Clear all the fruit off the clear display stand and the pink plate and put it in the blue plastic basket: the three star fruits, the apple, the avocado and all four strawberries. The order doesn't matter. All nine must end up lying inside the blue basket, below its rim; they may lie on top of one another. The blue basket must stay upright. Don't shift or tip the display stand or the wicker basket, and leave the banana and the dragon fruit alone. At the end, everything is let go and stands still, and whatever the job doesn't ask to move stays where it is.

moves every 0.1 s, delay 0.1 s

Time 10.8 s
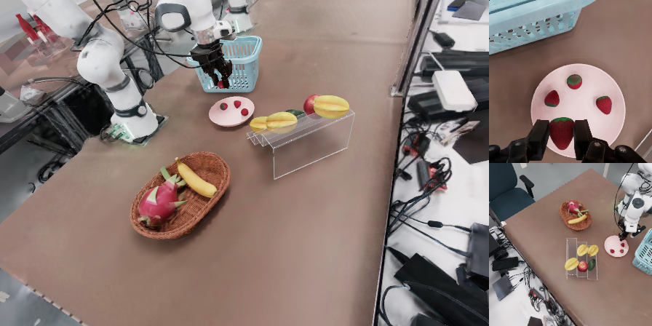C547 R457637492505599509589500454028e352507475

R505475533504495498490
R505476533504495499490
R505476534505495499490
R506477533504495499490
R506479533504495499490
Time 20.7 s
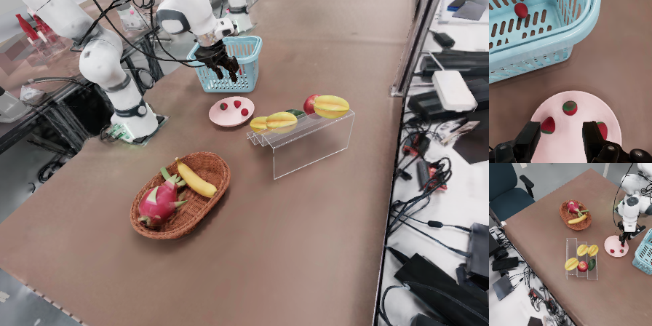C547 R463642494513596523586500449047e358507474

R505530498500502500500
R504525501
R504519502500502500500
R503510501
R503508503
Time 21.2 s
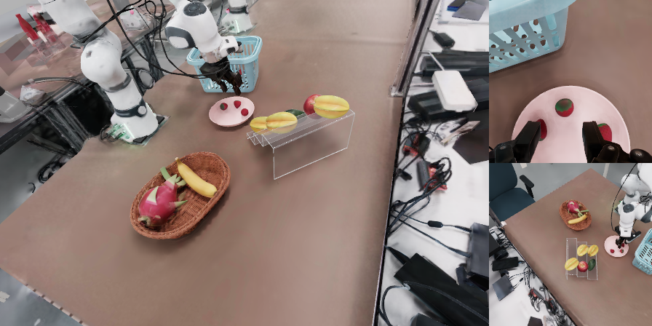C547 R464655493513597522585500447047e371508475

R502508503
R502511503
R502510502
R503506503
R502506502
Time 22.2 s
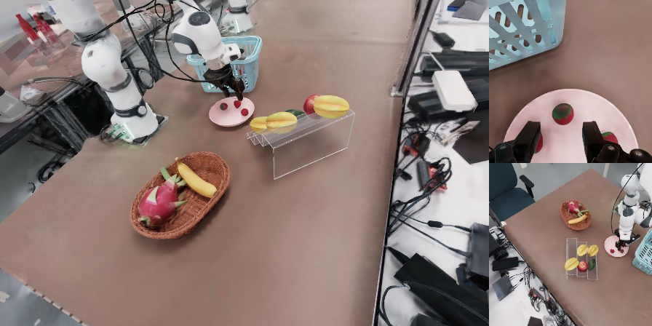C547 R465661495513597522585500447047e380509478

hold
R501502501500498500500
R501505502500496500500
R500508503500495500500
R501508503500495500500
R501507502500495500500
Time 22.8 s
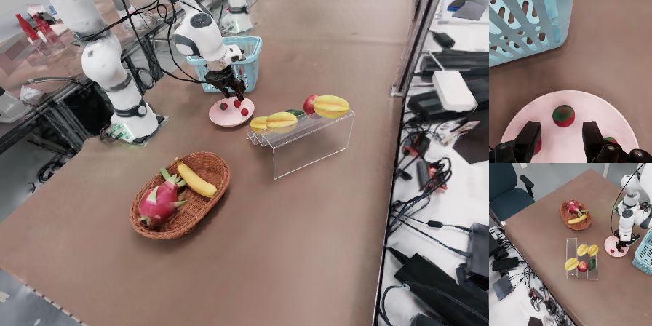C547 R465663496512597522588500453047e382510479

R501505501501496500500
R501506502
R501506502500499500500
R501508502
R501508502
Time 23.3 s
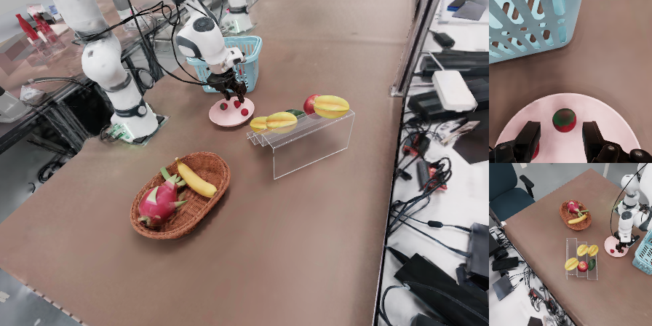C547 R465667497511597523590500456047e386511480

R502508502500499500500
R502507502
R502507501
R502507501500499500500
R502506502
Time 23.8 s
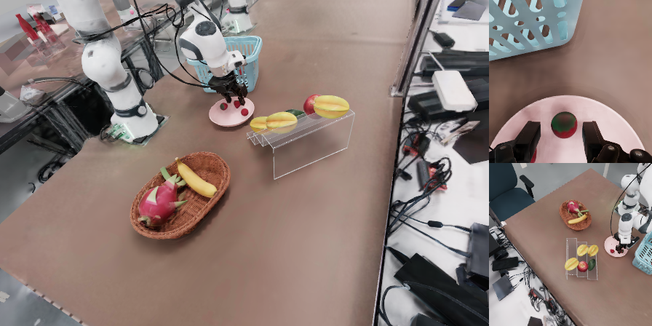C547 R466670497511597523591500458047e390512481

R501504501
hold
hold
hold
R500500499500500500460
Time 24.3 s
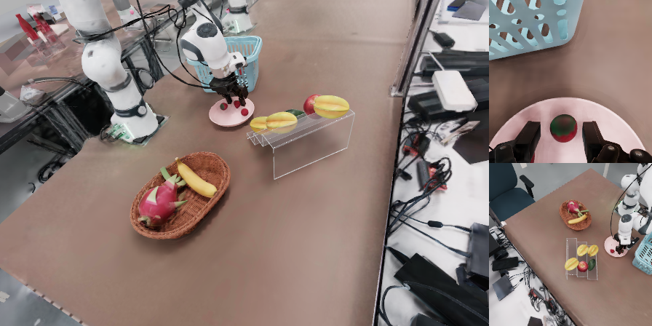C547 R466671498510597523591500458047e391513482

R500499500500500500460
R500499500500500500460
R500499500500500500461
R500500500500500500467
R500500500500500500471
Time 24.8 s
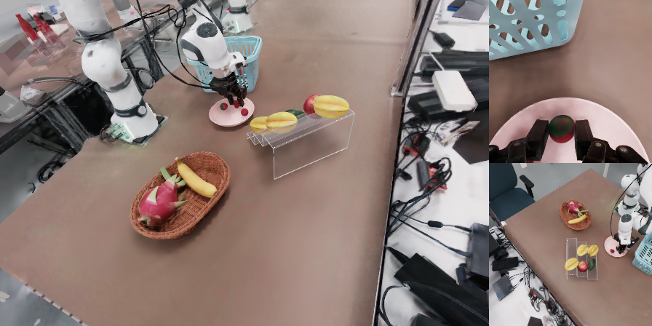C547 R466671498511597523591500458028e390513481

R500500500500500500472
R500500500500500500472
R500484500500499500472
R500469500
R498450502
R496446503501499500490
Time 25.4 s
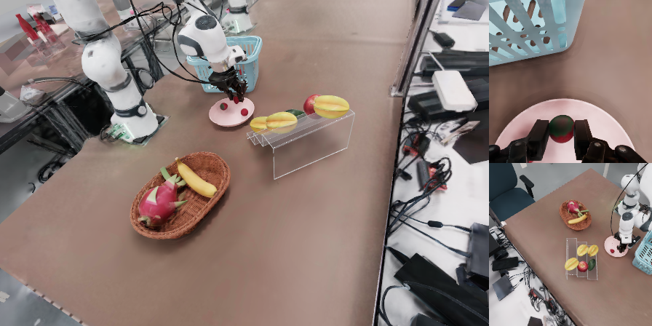C547 R467660498511597524591500459028e380510479

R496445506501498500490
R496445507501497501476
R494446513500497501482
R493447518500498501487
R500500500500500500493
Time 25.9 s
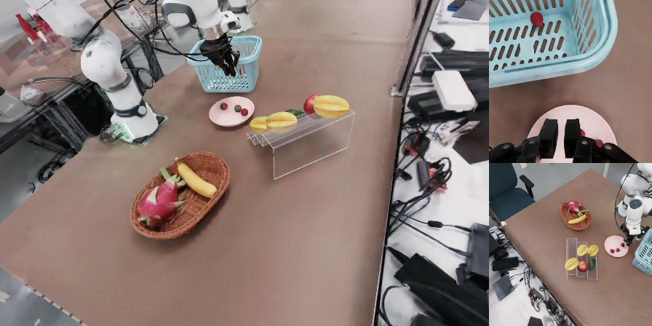C547 R464631504510596525593500463002e357507473

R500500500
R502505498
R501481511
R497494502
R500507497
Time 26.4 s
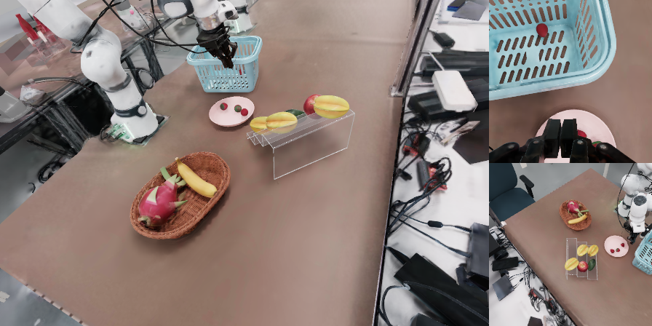C547 R464630504510596525592500462000e353507473

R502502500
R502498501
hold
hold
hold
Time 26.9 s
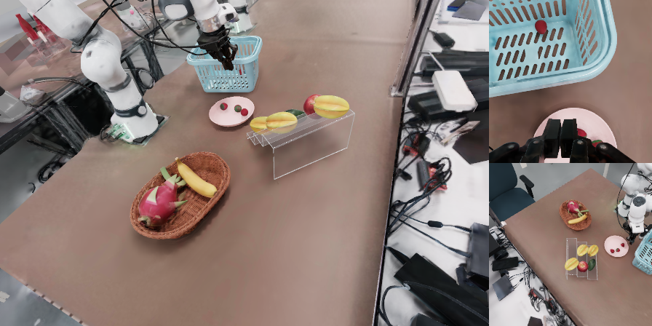C547 R464631504510596525593500462000e354507473

R500501495499498500540
R500501489498497501540
R502513484496494502540
R505524483494490502540
R506533485492489502534
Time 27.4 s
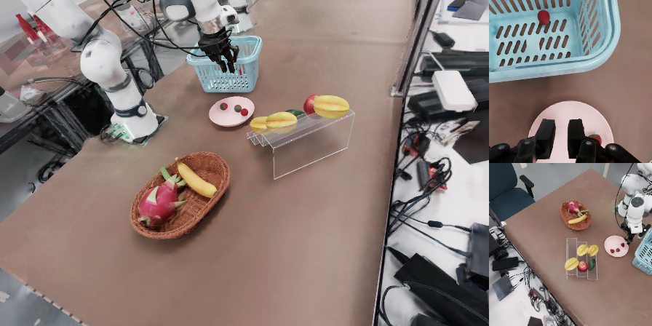C547 R464635499506598521596500471020e358507473

R507531486491489502528
R505527487490488502522
R506528486491488501516
R504517491495493500510
R504515492496495500500
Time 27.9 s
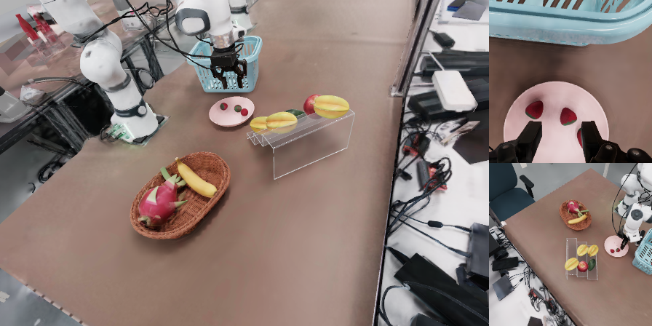C547 R467650493500600508600500490049e373508476

R504514492495494500500
R503520492494494500500
R503513495497497500500
R502507497
R502506497499499500500
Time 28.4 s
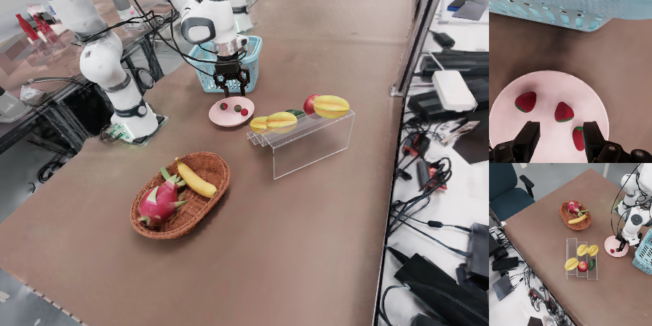C547 R468656490500600502600500497048e380509477

R501510497
R502510498
R502508498499499500500
R502507497
R502508497
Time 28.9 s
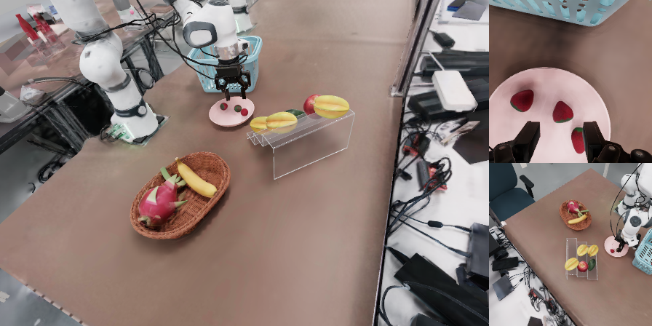C547 R468660489499600501600501500048e383510478

R502506498
R501503499
hold
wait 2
R500503500500498499500
R500506500500497499500
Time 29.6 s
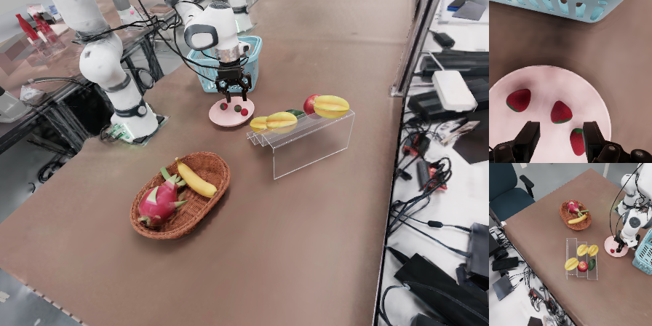C547 R468662488500600501600500501048e386511478

R498509501500497500500
R499509501500497500500
R500507501
R499506500500498500500
R499507500
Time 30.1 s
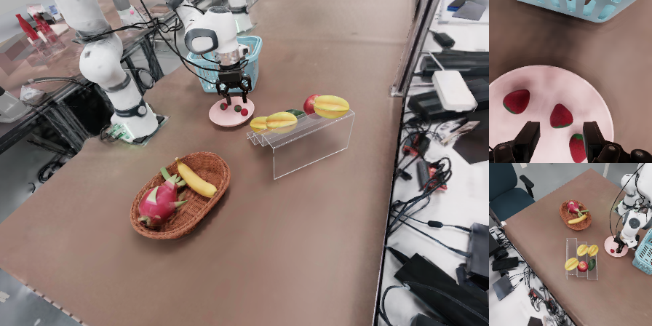C547 R467665489500600500600500505048e388512478

R500508501
R500509501
R500508501
R501507500
R501508500
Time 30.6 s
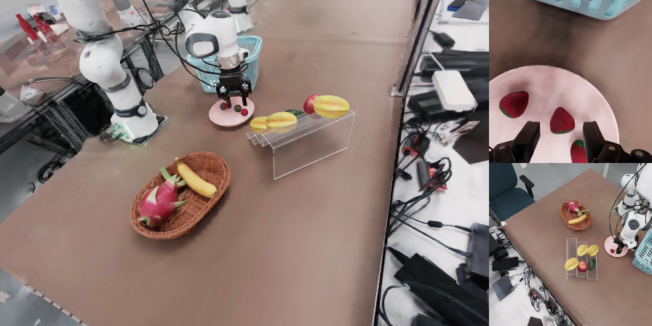C547 R467669489500600500600500506048e391513479

R501509500500499500500
R500508501
R500506501
R501503500
R501502500
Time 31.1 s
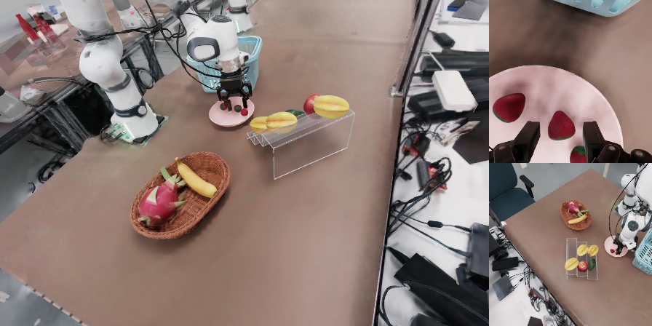C547 R467672489500600500600500507048e394514479

hold
hold
hold
R500500500500500500460
R500499500500500500460
R500499500500500500460
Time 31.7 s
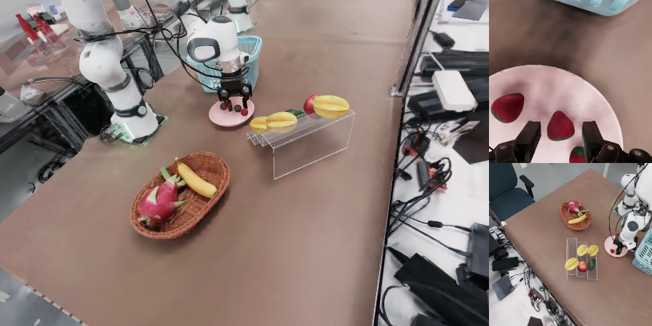C547 R467672489500600500600500507040e394514479

R500500500500500500460
R500500500500500500466
R499500500500500500470
R499500500500500500471
R499500500500500500471
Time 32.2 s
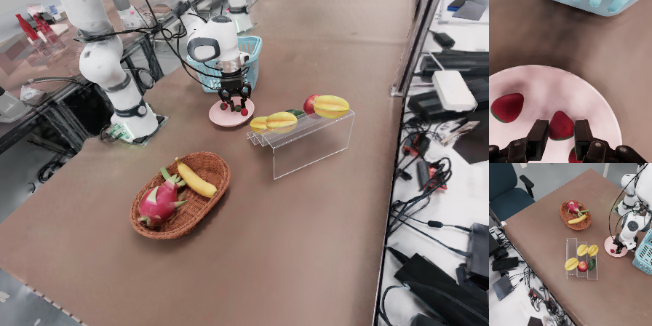C547 R468672489500600500600500507029e391513479

R499485500
R499470500
R498450502502502500490
R497444504503503501490
R495444509503503501490
R496445513503502500490
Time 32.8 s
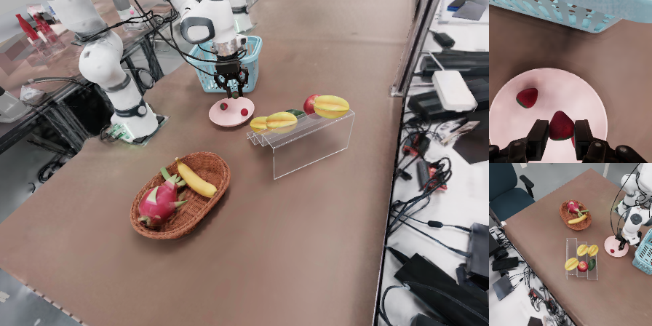C547 R467650490500600503600500504029e375509477

R493447520504503500490
R491449524504503501490
R490457529504503501490
R490464532504503500490
R489476533504503500490
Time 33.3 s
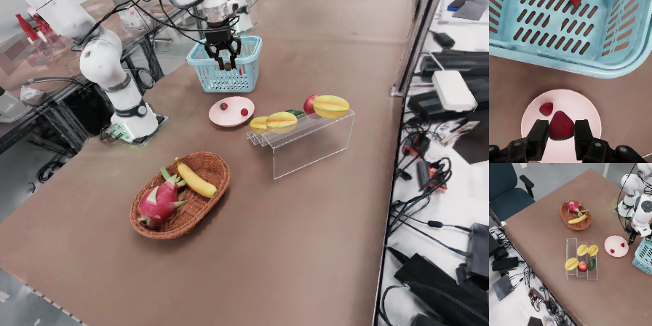C547 R463626503500600510600500498029e357507475

R488481532503503500490
R493490520
R493493520502502500490
R492493526503502500490
R489494536503502500490
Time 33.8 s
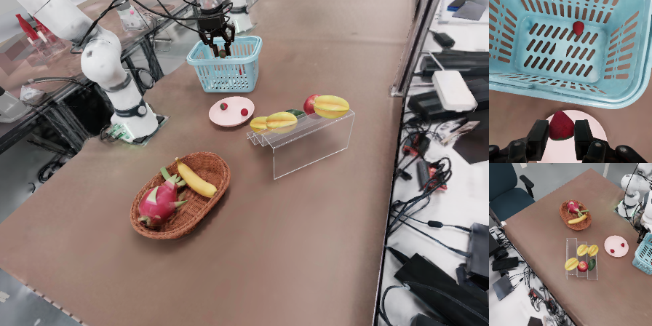C547 R459620516500599514600500494029e351507475

R488496535503503500490
R490502532503503500490
R491505532504502499490
R492510533503502499490
R494513531503502500490
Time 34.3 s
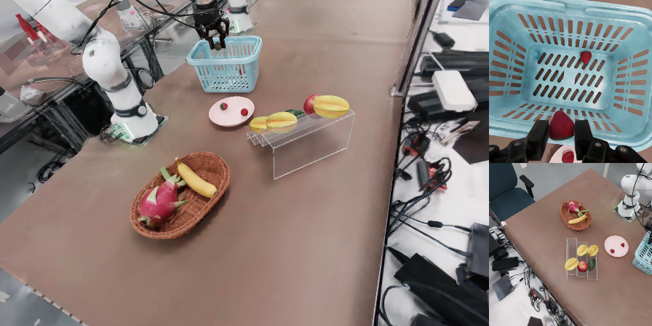C547 R453621533502598518600500490029e351507476

R496517530503502500490
R496518529503503500490
R497522526503503499490
R497523526503502499490
R499526523503502499490
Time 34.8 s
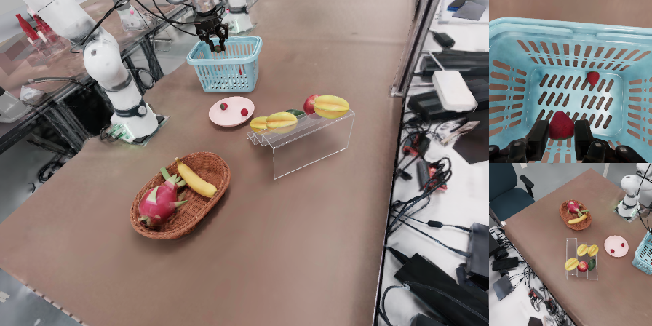C547 R451632547503597523599500486029e359507480

R499526522503502500490
R500528520503502499490
R500528519503502499490
R501529518503502499490
R502529518503502500490
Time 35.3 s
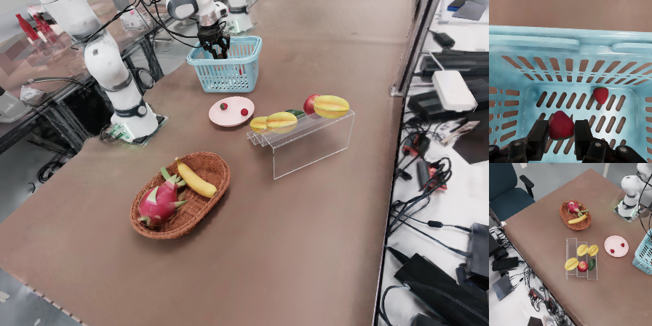C547 R450647557505596527598500482029e371509486

R503530516
R503530516502501499490
R502517510
R502515508502501499490
R502514508
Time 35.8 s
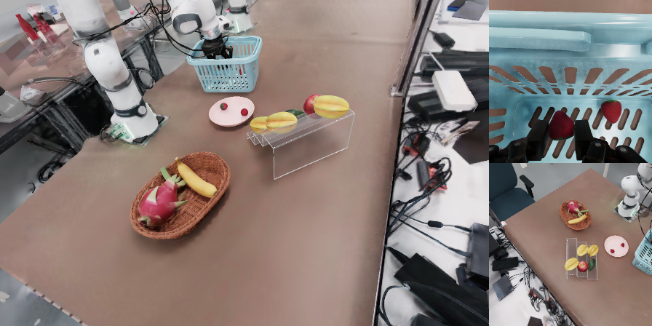C547 R450659562506596529598500480029e384512493

R502520509
R503513506501501500490
R503506504
R501506504
R501510505
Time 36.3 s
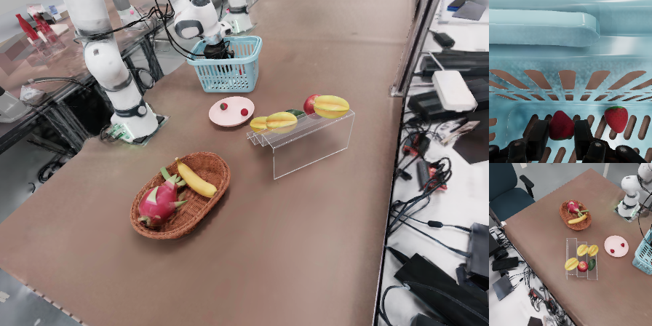C547 R451666565506595530598501479029e390515496

R502509505
R503506504
R501506503
R501507503
R502507503
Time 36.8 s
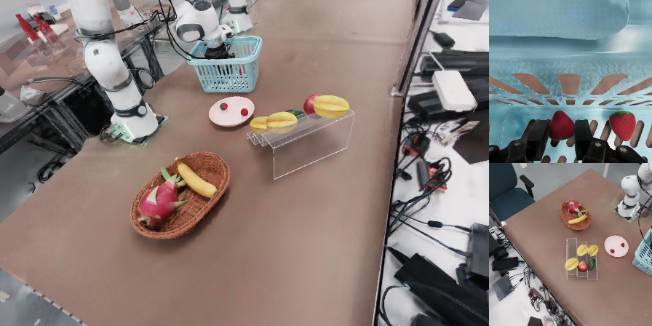C547 R451670566506595530598501479029e394517498

R502503503
R502500501
hold
hold
hold
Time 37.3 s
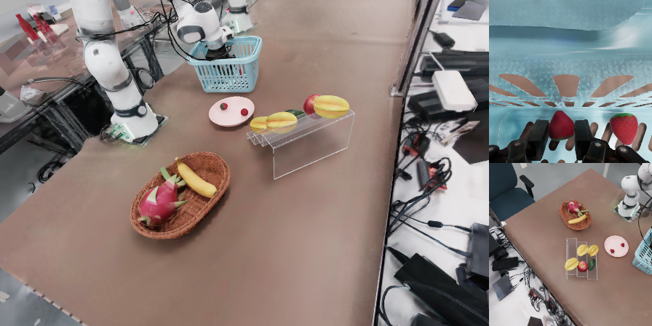C547 R451671566506595530598500479029e395518499

hold
hold
R500499501500500500519
R499499500500500500519
R499499500500500500519
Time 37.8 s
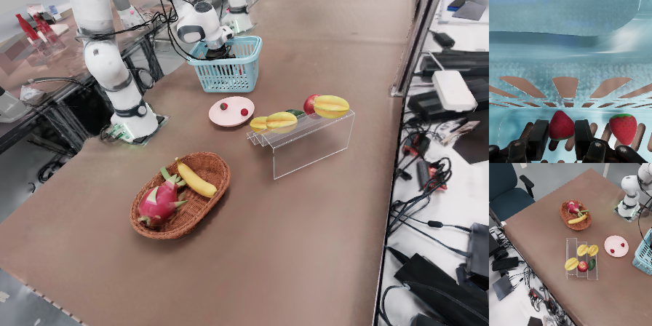C547 R451671567506595530598500479033e395518499

R500500499500501500515
R500500500500500500509
hold
hold
hold
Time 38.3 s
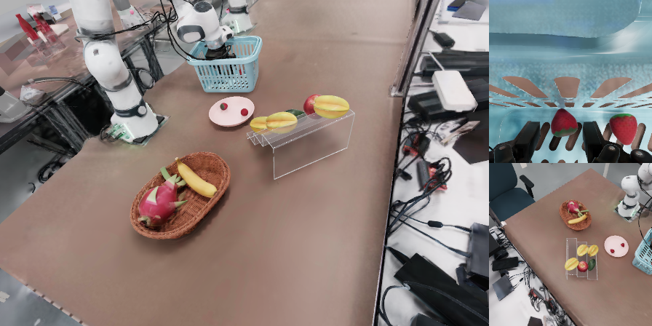C547 R451671567506595530598500479048e391516497

R499483494500503500500
R498466488499505500500
R495449480498509501500
R494447478497512501500
R498450474496515501500
R499451471496517502500
